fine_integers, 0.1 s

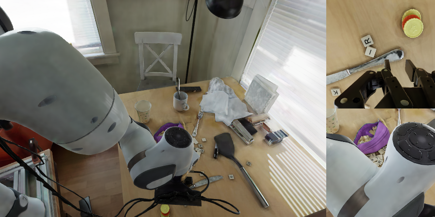R 490 -155 44, 2 0 -100, -84 54 -1, 33. Camera 325 -344 723, 37 61 -70, 86 -51 1
49004,-15546,4379,-15015,27432,-107,3297

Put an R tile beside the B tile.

50416,-18941,4265,-17536,26066,71,3263
